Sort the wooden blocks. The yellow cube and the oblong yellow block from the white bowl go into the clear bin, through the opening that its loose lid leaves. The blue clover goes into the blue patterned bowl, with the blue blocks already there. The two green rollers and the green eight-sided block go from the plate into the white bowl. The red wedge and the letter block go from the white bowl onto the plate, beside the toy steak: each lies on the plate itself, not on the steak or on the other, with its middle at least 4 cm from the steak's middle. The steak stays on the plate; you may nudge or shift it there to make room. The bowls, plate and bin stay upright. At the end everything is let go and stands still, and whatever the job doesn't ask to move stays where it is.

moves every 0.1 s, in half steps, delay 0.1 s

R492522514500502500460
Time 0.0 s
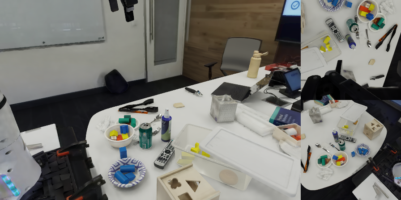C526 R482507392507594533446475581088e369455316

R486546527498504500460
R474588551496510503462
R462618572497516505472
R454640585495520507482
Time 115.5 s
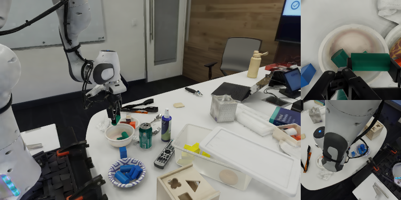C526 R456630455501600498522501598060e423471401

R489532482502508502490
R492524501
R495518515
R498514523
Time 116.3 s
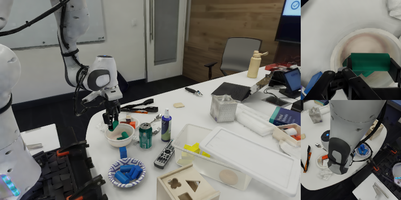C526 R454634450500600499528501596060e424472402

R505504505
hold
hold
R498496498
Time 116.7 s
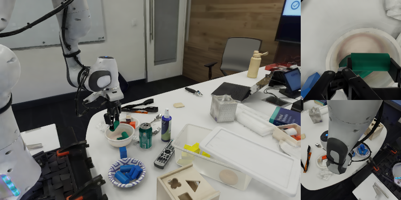C526 R455635452500600500527500596060e424473403

R498496498
R497496496
R497496496
R497496496
R497496496
R497496496
R497496496
R500520500500508500490
R500542502500514500490
R503564504500516500490
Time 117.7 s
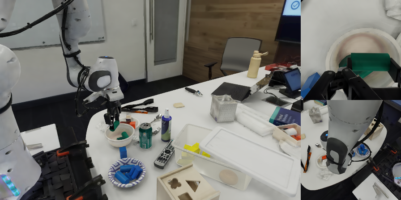C526 R455635452500600500528500596060e424473403

R506580509500516500490
R509582515502514498490
R511576514502510498490
R511564514504508497490
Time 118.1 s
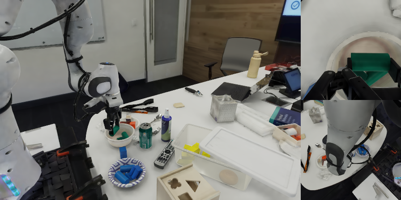C526 R454643451499600499533502594060e426479407

R509552515504506497490
R509542515504506497490
R506534513502506498490
R506526509502506498490
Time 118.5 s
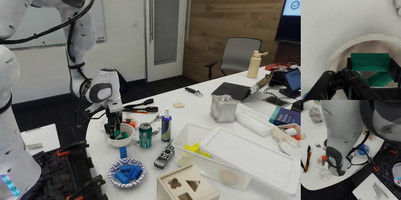C526 R455649451499600499534501594060e428485410

R503520506502506498490
R503516506
R503514508
R503512508
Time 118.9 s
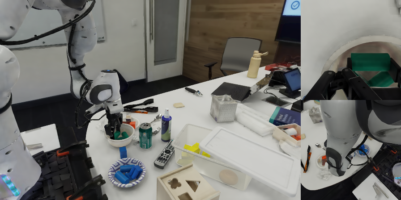C526 R455651451499600498534502594060e428486411

R503512508
R503512508
R503512506
R503510504
R503506504
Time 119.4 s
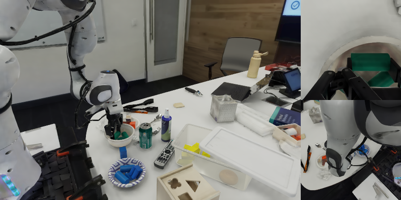C526 R455652451500600499536501593060e428487411

hold
hold
hold
hold
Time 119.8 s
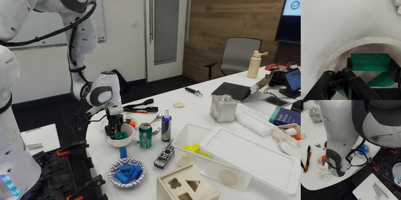C526 R455652452500600500537500593060e428488412

hold
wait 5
R500498498500498500514
R500498498500498500511
R500498498500498500511
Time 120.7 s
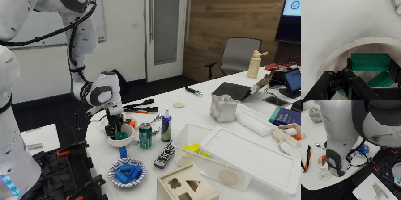C526 R455652452500600500536500593062e428488412

R500498498500498500506
hold
hold
R499498496
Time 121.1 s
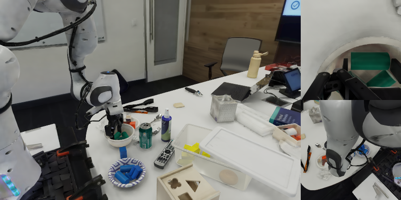C526 R455652452500600500536500593071e428487412

R499498496
R499498496
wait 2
R500482500
R500468500
R500442500
R500420498
R499380494498500502517
R496348490496500503517
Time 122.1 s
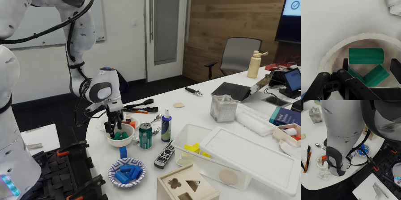C526 R456646453501600501536498593072e427482409

R492336489496500503515
R488334488496500503505
R483362487
R483390487
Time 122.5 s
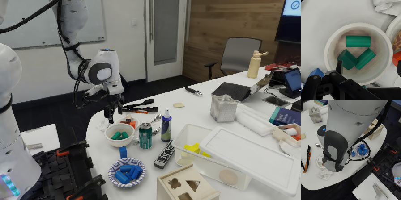C526 R457625454501600501535498594088e421467399

R485422486
R490444490
R492468491
R493482495
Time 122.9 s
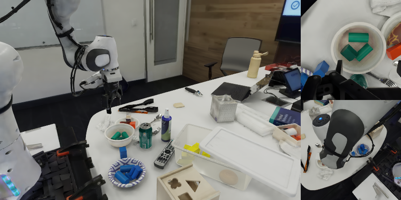C526 R456613452500600501535499594088e417459390

R494492499
R494496501
R496496503
R496494503
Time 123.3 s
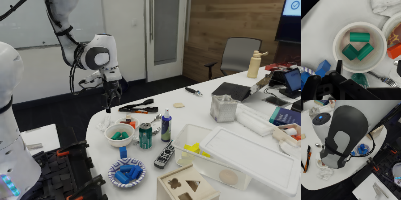C526 R455612451500600501535499594088e417458388

R497494505
R499494506
R501496506
R503498506
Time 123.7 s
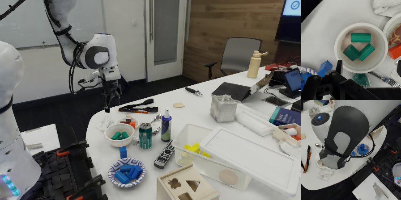C526 R455611451500600500536500593088e416458388

R503500504
hold
hold
hold
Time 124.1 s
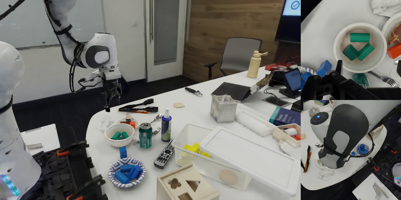C526 R455611452500600500536500593088e416458388

hold
hold
hold
hold
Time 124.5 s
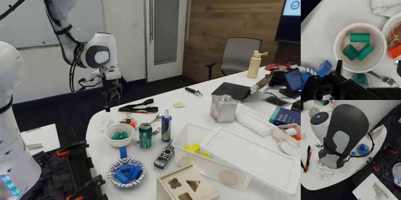C526 R455611452500600500536500593088e416458388

hold
hold
hold
hold
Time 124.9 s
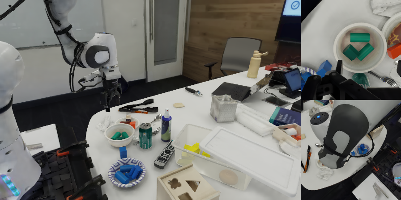C526 R455611452500600500536500593088e416458388

hold
hold
hold
hold
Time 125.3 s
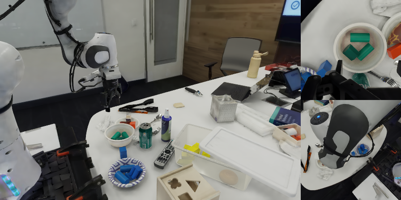C526 R455611452500600500536500593088e416458388

done
